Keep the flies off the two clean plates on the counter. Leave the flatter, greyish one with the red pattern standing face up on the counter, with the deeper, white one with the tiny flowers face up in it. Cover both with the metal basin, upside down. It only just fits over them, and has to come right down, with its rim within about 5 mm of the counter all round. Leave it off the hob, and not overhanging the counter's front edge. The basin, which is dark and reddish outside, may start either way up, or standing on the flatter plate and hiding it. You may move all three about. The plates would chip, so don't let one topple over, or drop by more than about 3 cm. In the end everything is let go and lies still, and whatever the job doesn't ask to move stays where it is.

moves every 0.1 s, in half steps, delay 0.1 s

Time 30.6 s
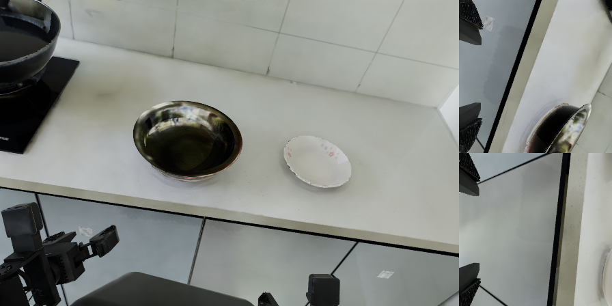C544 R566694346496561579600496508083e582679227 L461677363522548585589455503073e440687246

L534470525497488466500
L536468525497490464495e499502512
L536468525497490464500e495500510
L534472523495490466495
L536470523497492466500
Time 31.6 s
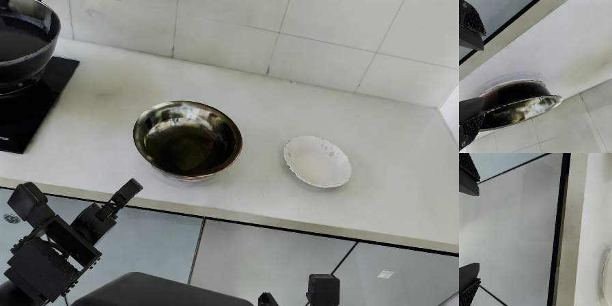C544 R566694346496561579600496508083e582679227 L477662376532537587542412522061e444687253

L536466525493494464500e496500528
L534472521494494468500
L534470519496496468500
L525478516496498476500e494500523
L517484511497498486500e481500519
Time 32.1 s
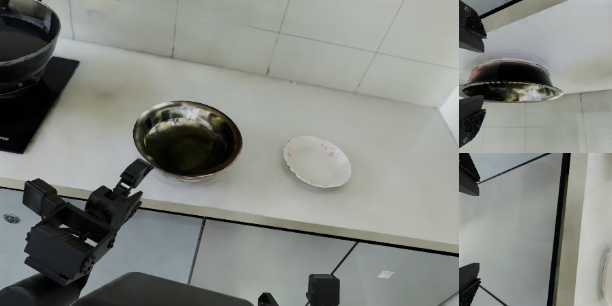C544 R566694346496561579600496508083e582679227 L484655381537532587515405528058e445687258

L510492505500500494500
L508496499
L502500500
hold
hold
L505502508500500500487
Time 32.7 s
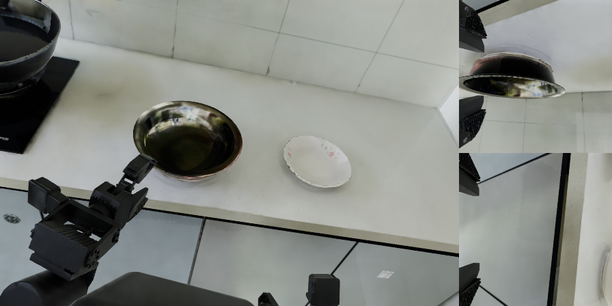C544 R566694346496561579600496508083e582679227 L485654382538531587512405528058e443687261

L509506517500500500487
L514508529500500500475e472496530
L517508533500500500481e463494535
L516508527500500502487
L514506521500500500490
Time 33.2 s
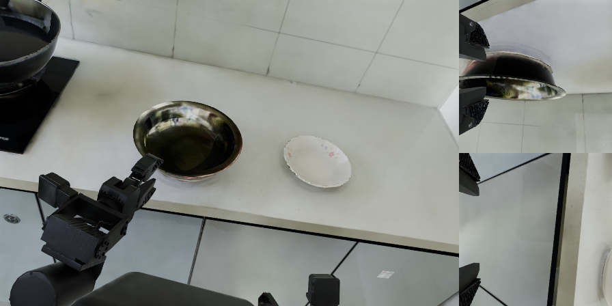C544 R566694346496561579600496508083e582679227 L488656388537531587512405529032e439686266

L510504519500500500494e470494524
L507502515e456490527
L509502511
L509502511
L505500510e469490518
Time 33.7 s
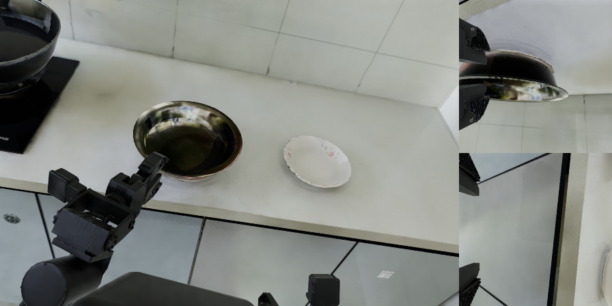C544 R566694346496561579600496508083e582679227 L489658391537532587513405529027e434685271

L505500510e461488521
L507502510
L506502506
L502500504e485494509
Le485494507
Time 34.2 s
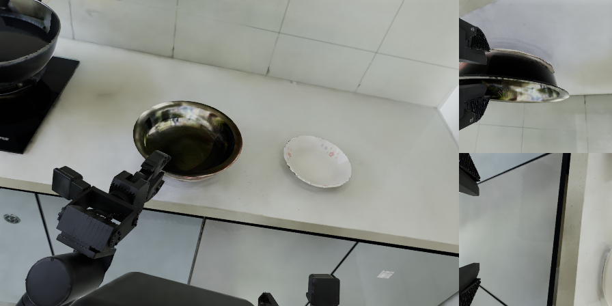C544 R566694346496561579600496508083e582679227 L490658393537531587512405529027e430684274

hold
hold
hold
hold
L500498500502500500473
L500498500502500500473
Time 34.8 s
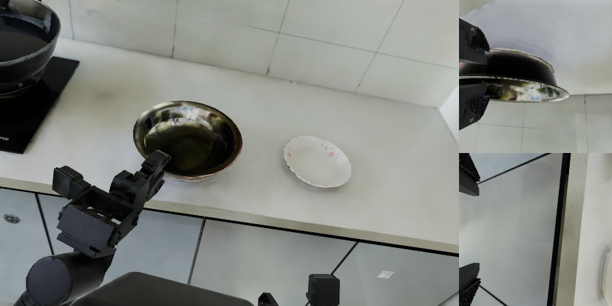C544 R566694346496561579600496508083e582679227 L490658393537531587512405528019e428683274

L500502498500500500481
L500500498500500500491
L500500498500500500491
L500500500500500500491
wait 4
L500490500502500498491
L500480500506500498491
L494458500512500495491
Re530486496 L488440501517498493492e479492508
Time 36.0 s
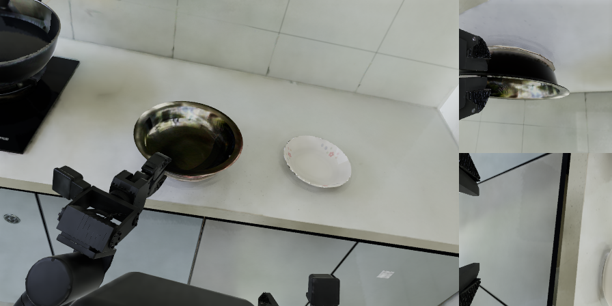C544 R566694346496561579600496508083e583679227 L490655393538527588511404525005e427683274

Re538482495 L462448503516494497495e466490501
R510504499 L442460502512490501500
L452472502508492499500
L446484502506492502500
Re546476496 L434490501504490504496
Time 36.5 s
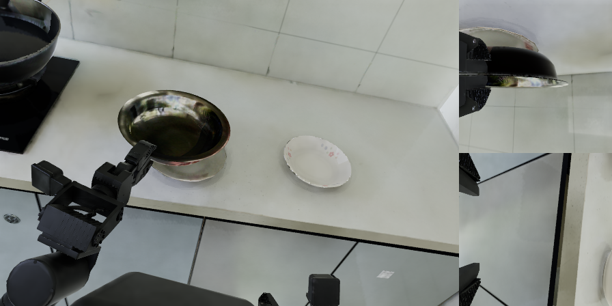C544 R566694345496561579600496508083e587677226 L480648393533520592509402518004e421681272

Re552472496 L420490502504486504496
R506506498 L448490502504490502496
R496502498 L448492502504492502496
Re534480499 L436490501504490504496
Re542476499 L420490502504486506496
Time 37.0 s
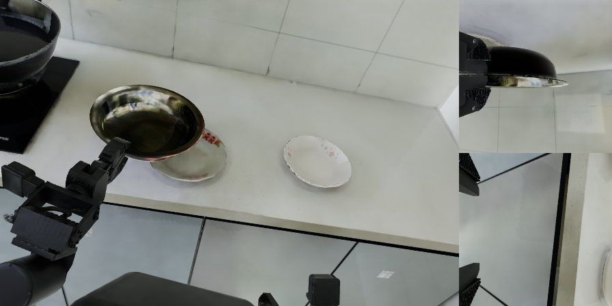C544 R566694346496560580600496508083e592674226 L464648394524520595512402518004e415680268

R504504500 L448488502504490502496
L446492502504490502496e492500481
L434494499504490504496
Re526482500 L420496500504488506496
Re526482500 L450494500504492504496
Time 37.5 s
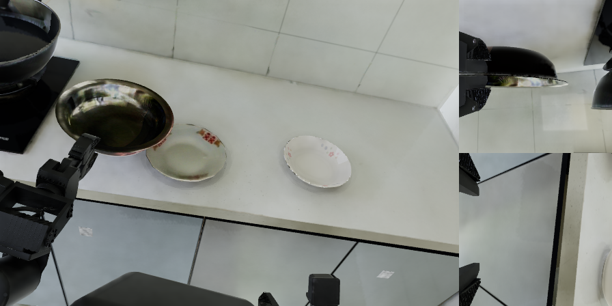C544 R566694346496561579600496508083e596672226 L448649394515520597514403518004e410678263

L452504502504492506496
L440514501505490508496
L422520502505488510496
L452510502502494506496
L458512501505494514496e494498478
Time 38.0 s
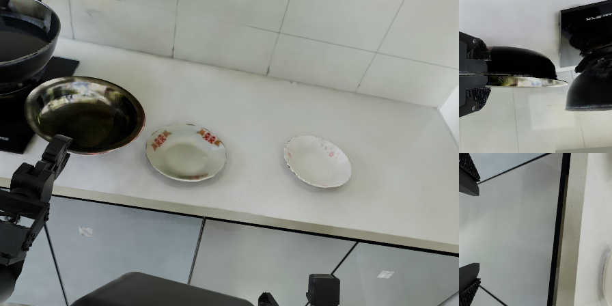C544 R566694346496561579600496508083e599670226 L436653394507518598518403517004e405676257

Re516488499 L452518500508494521496e490494473
Re516488501 L456514499508496529496
L476500500509502535496
L492490501511504537496
L494490500511504537496
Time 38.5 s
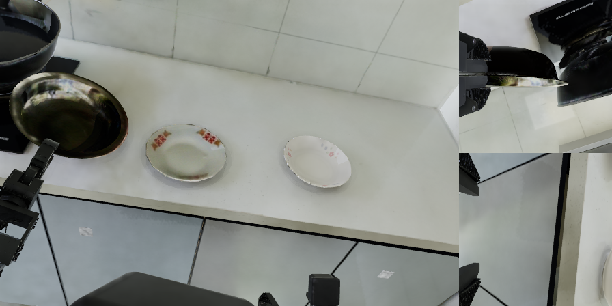C544 R566694346496561579600496508083e601669226 L429655394502512599543410510004e400672253

L500492500509504537496
L500492500507504540496
Re516488501 L500494500509504539496
Re516488501 L498494500509502537496e488488497
L500496500509502537496e490490499
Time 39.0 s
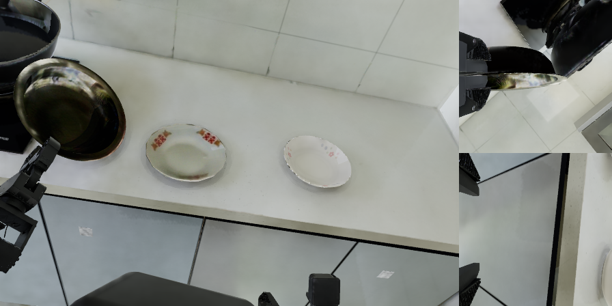C544 R566694346496561579600496508083e602668226 L429653394503505600572430502004e393667253

L498494500509502537496
L496488500507500540496
L500484500505500540496
L500478500503500538496
Re514490501 L500474500503500538496
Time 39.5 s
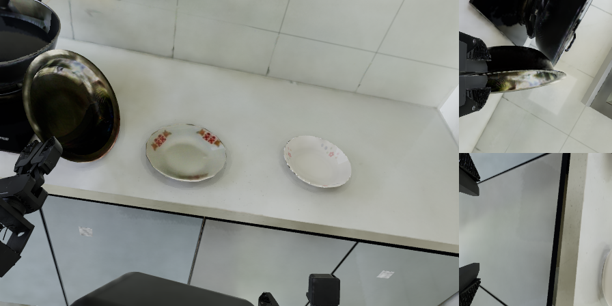C544 R566694346496561579600496508083e603667226 L429650394503500600591459498004e388661254

Re514488501 L496472502501500540496
L496474502501500540496
L496474502503500540496e477468514
L496476502503498540496e481470513
R502494506500496496500 L494480500501498540496
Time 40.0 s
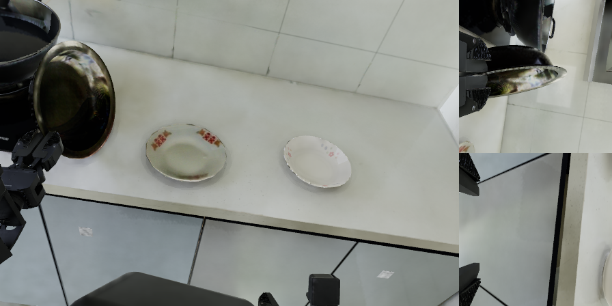C544 R566694346496561579600496508083e605666228 L429644394503500600600493497005e380651257

R505490512499494492500 L496482500501500540495
R514478527501490482500 L496486500501500540495
R517470537500484474500e554474578 L498490500501498540495
R522462546502480470495e565458591 L498494502501498540495
R522462548500478468495 L500496502501500540495
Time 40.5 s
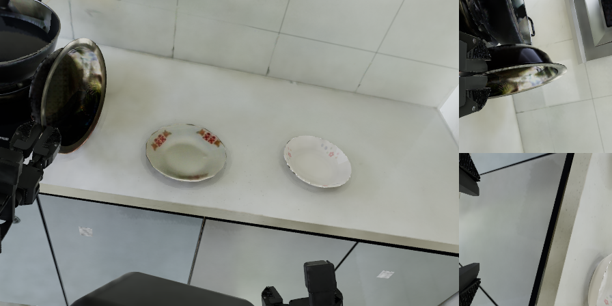C544 R569689352497563578596479520082e613660240 L429641394503500600596529498005e375640261

R522460546500478468493 L498498500501500540495
R522458548500478468495 L498500500499500540495e491466513
R520462547500478470495e554404574 L498504500499498540495e493472515
R522462548500478470500e549394566 L500504500501500538495
R523464544498478468495 L500508500503500540495
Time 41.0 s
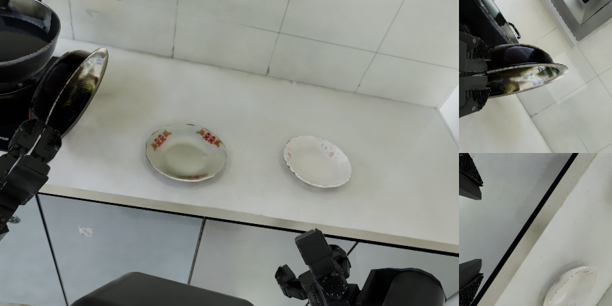C544 R574680363499564576580455539074e625644261 L429641394503500600579561498005e373632265

R521462544498478468500 L498510502505500540496
R520460547498478470495e510438549 L502510502507500538496
R519462545498476470500e509434539 L502510500509498537496
R521462544498476470495 L502508500511498537496
R515466539498476470500 L504508502511500537496
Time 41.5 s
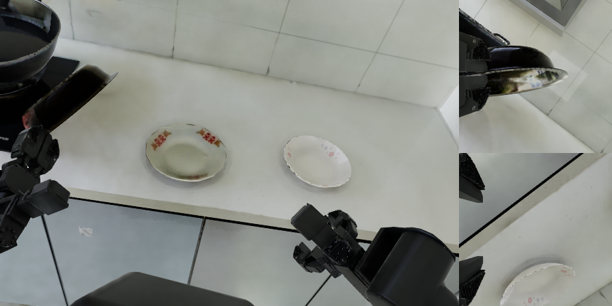C544 R580671375501567575555437555068e628628273 L428646394502496600552585502004e373631268

R515466537498476470495 L502506502509498537496
R515470537496476470500 L500506502509496537496
R517472537494478472495 L504494502511498533496
R516478531494480476500 L504486502510498529496
R516484523497486482500 L500484502508498523496
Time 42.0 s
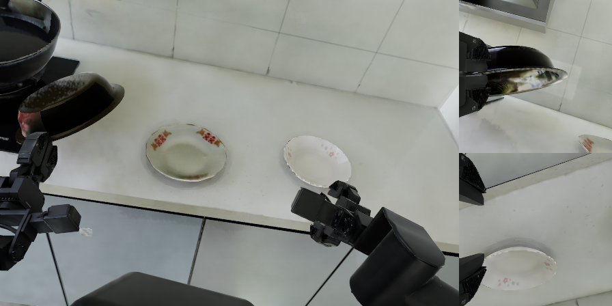C544 R583662385503568573525429565062e628619277 L429649394502491600522597508004e374635270

R515488519497490486500 L500480502507498517496
R511488517497490488500 L500478502507498515496
R509488515499492490500 L502476500507498513496
R509490511499494492500 L504480500505498512496
R507492510498494494500 L502482502505500510496
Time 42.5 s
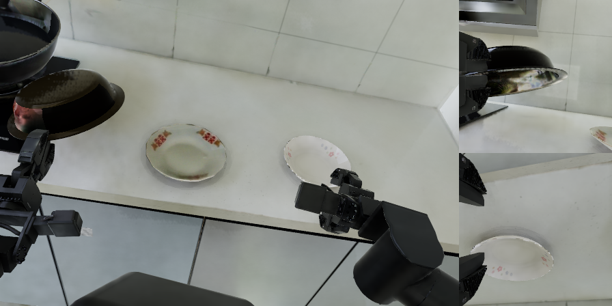C544 R586659389504569572512428568061e628616278 L428647394502489599508599511004e375636271

R507494508500496494500 L502482502504500506496
R507494508500496494500 L500482502505498508496
R505496508498494494500 L500480502507498508496
R507492510500494494500 L502480502507500508496
R504494506 L500482502504500506496
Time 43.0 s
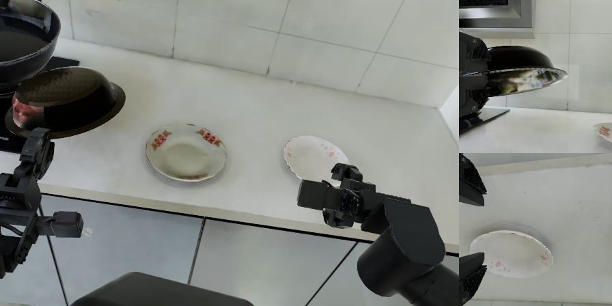C544 R587658391504569572505428569061e628615278 L429646394503488599502599512004e375636272

R504498502 L498484502
L498484500
L498486500
L498486500
L498486502
L500488502
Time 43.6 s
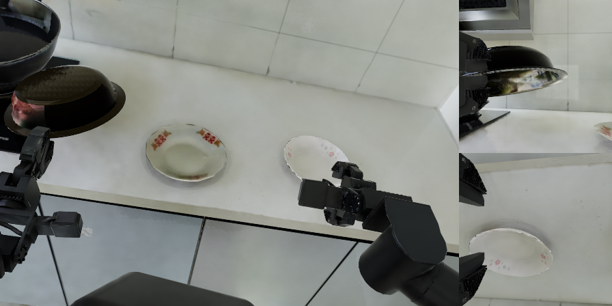C544 R587657391504569572504428569061e628615278 L429645394503487599500599513004e375635272

L500492500
L500494500
hold
hold
hold
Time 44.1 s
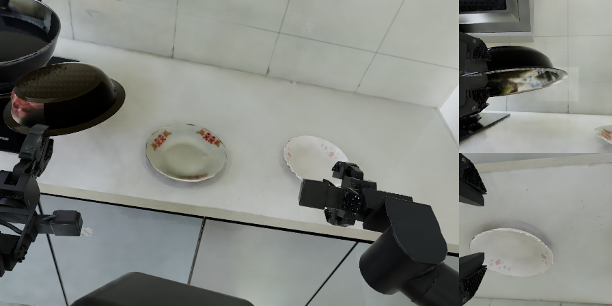C544 R587657391504569572504428569061e628615278 L429644394503486599500599514004e375635272

R501510510500500500487
R500518520500500500487
R498530530500500500473
R501534534500500500479
R502534530498500500485
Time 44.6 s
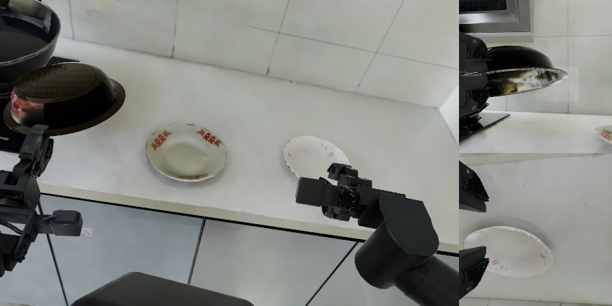C544 R587662397504569572504428569037e627617281 L429644394503486599500599514004e375635272

R501520516498500500494
R501516514500500500493
R499516516500500500494
R499518514
R499514512
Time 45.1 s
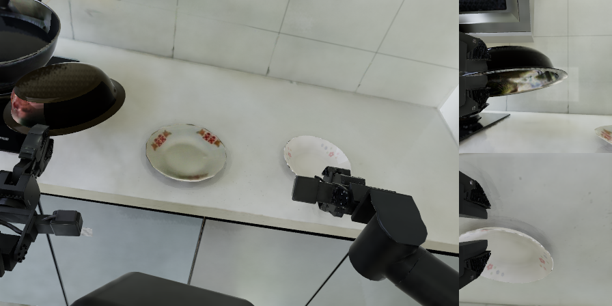C544 R588666401504570572504428570027e625618284 L429644394503486599500599514004e375635272

R499512510
R499510508
R499508508
R499510510
R499510508
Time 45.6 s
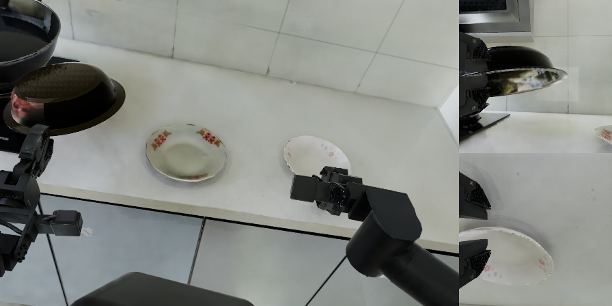C544 R588668404504570572504428570027e625619286 L429644394503486599500599514004e375635272

R498508504
R498504502
hold
hold
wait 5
R500500500500500500474
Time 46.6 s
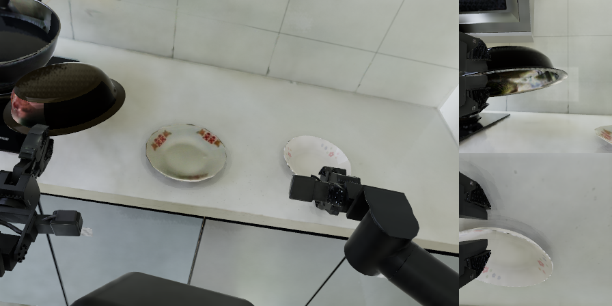C544 R588669404504570572504428570027e624620287 L429644394503486599500599514004e375635272

R500500500500500500474
R500500500500500500482
hold
hold
R500500500500500500496
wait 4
R498488500
R496478498
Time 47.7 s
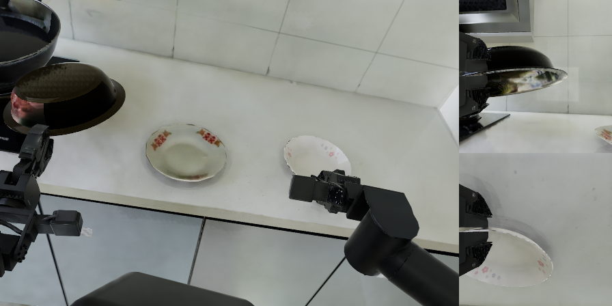C544 R588669404504570571504429570006e624619287 L429644394503486599500599514004e375635272

R474460500502496500495
R452444502504492500495
R434446503504488500495
R430454505504488500496
R430460503504488500496
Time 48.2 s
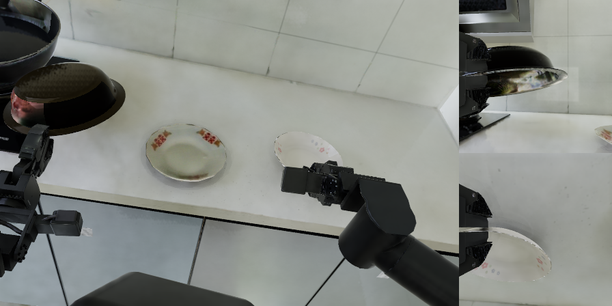C544 R576661403500571571499429571006e622618290 L429644394503486599500599514004e375635272

R456472503504494500496
R456476501504494500496
R442478500502490500496
R422474500504486500496
R452478504504492500496
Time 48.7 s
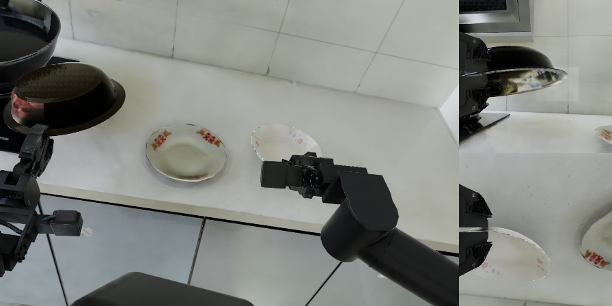C544 R561658403494571571493429570006e618617296 L429644394503486599500599514004e375635272

R454486502502492500496
R442488502502490500496
R424488502504488502496
R454488502504492502496e483510517
R454490502504492500496
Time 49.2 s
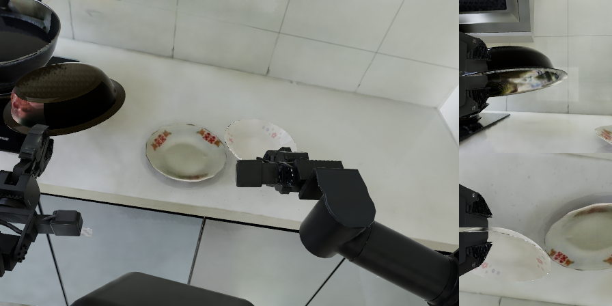C544 R547657402488570570488429569006e613617303 L429644394503486599500599514004e375635272

R440492503502490500496
R422492500502488500496
R456490503502494500496
R456490503504492500496
R444490504504490502496
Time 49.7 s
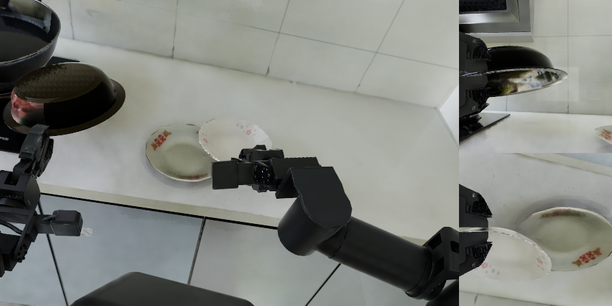C544 R534658402483571569483429568006e607619308 L429644394503486599500599514004e375635272

R424492500502488502496
R454492504502494500496
R462492503502494500496
R460490505504494500496
R454488504504492502496
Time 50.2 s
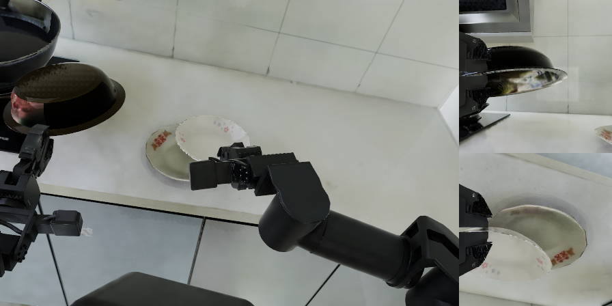C544 R520658401477571567477429567006e601619313 L429644394503486599500599514004e375635272

R466488505504494502496
R476490506
R480490504502498500496
R482490505
R486488505502498500496
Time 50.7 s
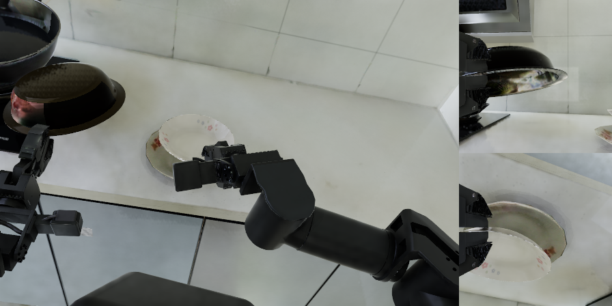C544 R513658401475571566475429566006e597620315 L429644394503486599500599514004e375635272

R488490503
R488490505504498502496
R486490505
R486490505502498502496
R492490505
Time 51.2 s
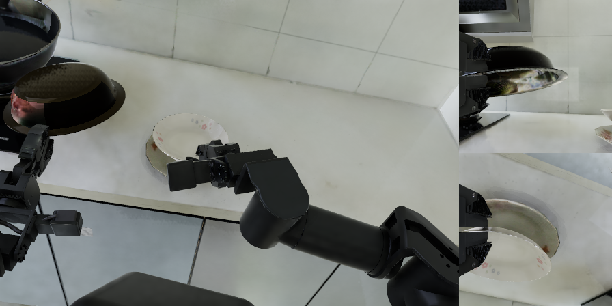C544 R510658401473570566474429565006e596620316 L429644394503486599500599514004e375635272

R498488504
R500488504
R500488504
R500490504
R500490504
R500492504
R498494502
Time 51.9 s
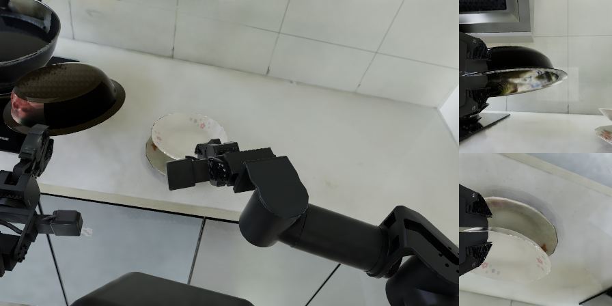C544 R509658401473570566474429565006e595620316 L429644394503486599500599514004e375635272

R500494502
hold
hold
hold
hold
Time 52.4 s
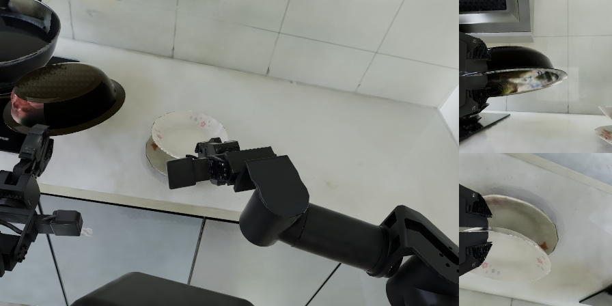C544 R509657401473570566474428565006e595620316 L429644394503486599500599514004e375635272

R498508498
R498516496
R497530492
R497536492
R498530494
R500526494
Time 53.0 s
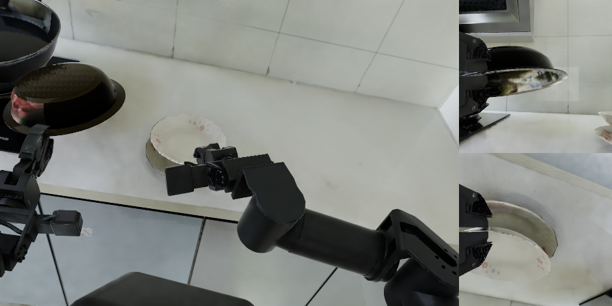C544 R509662401473569567474428564006e595622316 L429644394503486599500599514004e375635272

R498522496
R500522496
R500518498
R500514498
R500514498
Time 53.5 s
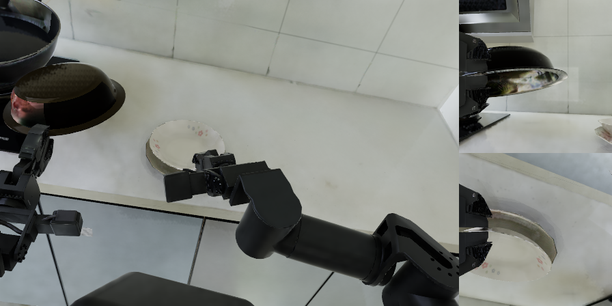C544 R509665401472569567474428564006e595624316 L429644394503486599500599514004e375635272

R500516498
R500514500498500498514
R500510500498500498509
R500508498498500498506
R500510496
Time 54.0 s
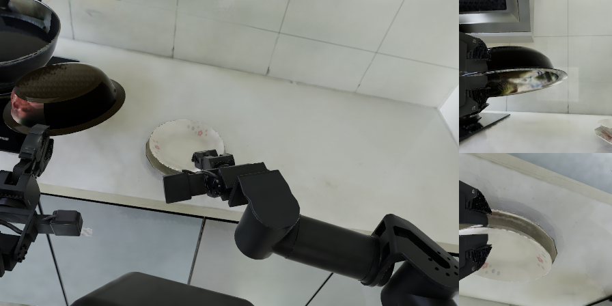C544 R509666401473569567474427563013e595624316 L429644394503486599500599514004e375635272

R502510496
R502510496
R502510496
R502508498
R502506498
R502506498
R502506498
R502504498
R500504498
R500504498
R502504498
R500504500
R500504500
R500504500
R502504498
hold
R503498492
R507490485
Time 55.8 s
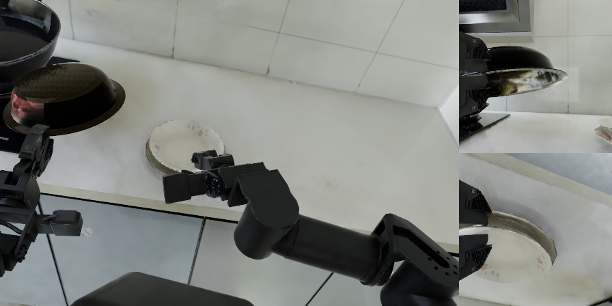C544 R509666401473569567474428564013e596624315 L429644394503486599500599514004e375635272

R512474473
R513456465
R529452466504504504505 L514498501498502502496
R546456470506510504505 L530498502496504502496
R533468483504506502500 L526496500
